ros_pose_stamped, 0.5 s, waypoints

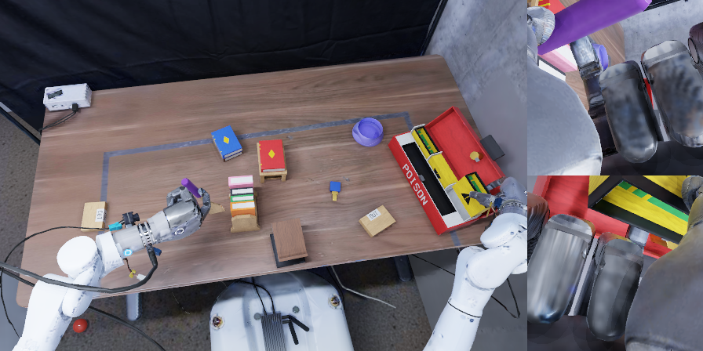R 385 -555 166, 34 4 -94, -14 99 -1, 28, tips -52 -146 239, -49 -184 239, -25 -147 137, -3 -149 134, 15 -155 126. L 487 184 230, 93 -20 -30, -9 -94 34, 14, tips -67 156 224, -70 181 226, -35 153 129, -16 156 127, 5 164 120. Camera 117 77 1038, 43 -8 -90, -18 -98 0
right_pose: {position: {x: 0.3846, y: -0.5552, z: 0.1660}, orientation: {x: -0.069, y: 0.982, z: 0.006, w: 0.175}}
right_gripper: {position: 0.0281}
right_thumb: {thumb_x: -0.0518, thumb_y: -0.1463, thumb_z: 0.2385}
right_index: {index_x: -0.0489, index_y: -0.1843, index_z: 0.2392}
right_middle: {middle_x: -0.0245, middle_y: -0.1466, middle_z: 0.1366}
right_ring: {ring_x: -0.0033, ring_y: -0.1488, ring_z: 0.1338}
right_little: {little_x: 0.0149, little_y: -0.1549, little_z: 0.1261}
left_pose: {position: {x: 0.4874, y: 0.1840, z: 0.2301}, orientation: {x: 0.804, y: 0.064, z: 0.567, w: 0.169}}
left_gripper: {position: 0.0139}
left_thumb: {thumb_x: -0.0665, thumb_y: 0.1556, thumb_z: 0.2239}
left_index: {index_x: -0.0698, index_y: 0.1812, index_z: 0.2264}
left_middle: {middle_x: -0.0346, middle_y: 0.1529, middle_z: 0.1286}
left_ring: {ring_x: -0.0157, ring_y: 0.1556, ring_z: 0.1269}
left_little: {little_x: 0.0051, little_y: 0.1639, little_z: 0.1197}

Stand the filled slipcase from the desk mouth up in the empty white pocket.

right_pose: {position: {x: 0.3853, y: -0.5550, z: 0.1507}, orientation: {x: -0.064, y: 0.983, z: 0.004, w: 0.172}}
right_gripper: {position: 0.0000}
right_index: {index_x: -0.0492, index_y: -0.1849, index_z: 0.2393}
left_pose: {position: {x: 0.4876, y: 0.1842, z: 0.2302}, orientation: {x: 0.804, y: 0.064, z: 0.567, w: 0.169}}
left_gripper: {position: 0.0000}
left_thumb: {thumb_x: -0.0666, thumb_y: 0.1555, thumb_z: 0.2240}
left_index: {index_x: -0.0694, index_y: 0.1804, index_z: 0.2262}
